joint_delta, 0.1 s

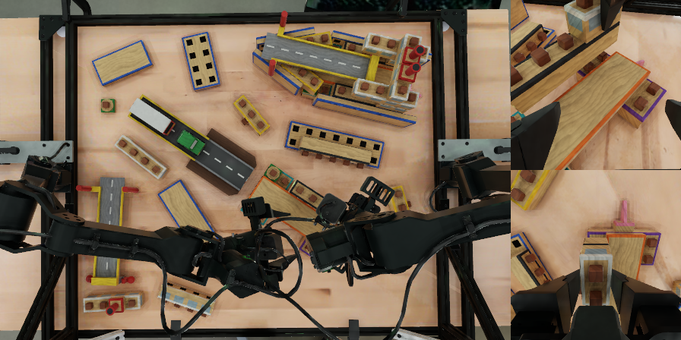R joints 19 94 73 -68 -1 52, -92 -186 116, 0 -1 -100, -84 55 0, 31. L joints -19 116 75 3 -23 -19, -124 -67 106, 11 -81 -57, -99 -16 4, 79. Camera -3 -2 851, 2 0 -100, -1 -100 0

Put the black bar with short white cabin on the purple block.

R505506470534504508469 L500500500500500500501
